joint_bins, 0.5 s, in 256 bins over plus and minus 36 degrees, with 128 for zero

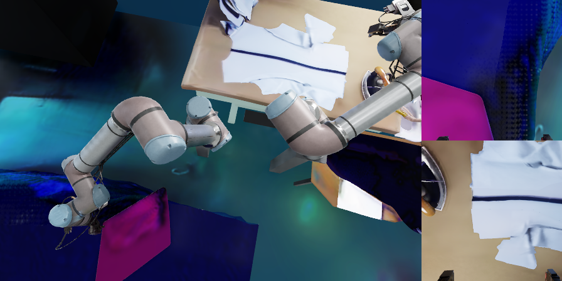R joints 45 -126 110 -94 -71 -40, 376 -369 449, 47 -1 -88, 1 100 0, 87. L joints 226 -59 91 -122 -86 -161, -577 645 96, -6 -5 -100, 88 47 -8, 87. Camera -403 158 1280, 24 5 -97, 22 -98 0

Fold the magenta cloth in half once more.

128 128 128 128 128 128 254 133 134 132 118 122 112 254
